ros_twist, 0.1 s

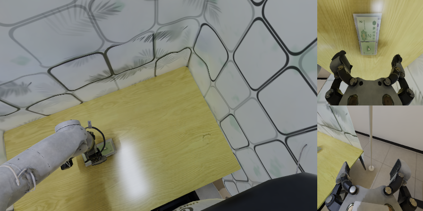R 454 -558 305, 84 46 -28, 47 -88 -1, 120. L 418 230 69, 1 0 -100, 100 5 1, 120. Camera 217 21 912, 31 -13 -94, -38 -92 0

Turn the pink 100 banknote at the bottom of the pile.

right_twist: {linear: {x: 0.000, y: 0.000, z: 0.000}, angular: {x: 0.00, y: 0.00, z: 0.00}}
right_gripper: {position: 0.120}
left_twist: {linear: {x: -0.015, y: -0.061, z: -0.100}, angular: {x: 0.00, y: 0.00, z: 0.00}}
left_gripper: {position: 0.090}
